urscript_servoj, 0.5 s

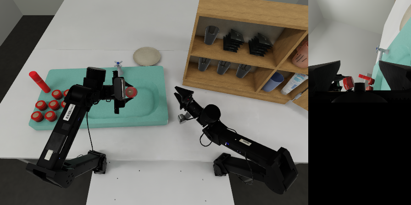R joints 37 61 27 43 -5 -104, 276 -68 208, 72 67 17, 30 -7 -95, 81. L joints -14 65 77 -56 31 73, 251 136 233, 45 -67 -59, 81 3 59, 47. Camera -193 29 837, 54 1 -84, 1 -100 0
servoj([0.6406, 1.0603, 0.4675, 0.7497, -0.0885, -1.8223]) # right
rq_move(19) # right
servoj([-0.2499, 1.1307, 1.3398, -0.9852, 0.5438, 1.2766]) # left
rq_move(119) # left

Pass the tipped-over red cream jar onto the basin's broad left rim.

servoj([0.5828, 1.2078, 0.3330, 1.0844, 0.1895, -1.2146]) # right
rq_move(18) # right
servoj([-0.0101, 0.8541, 1.0986, -0.9247, 0.3781, 0.8327]) # left
rq_move(155) # left
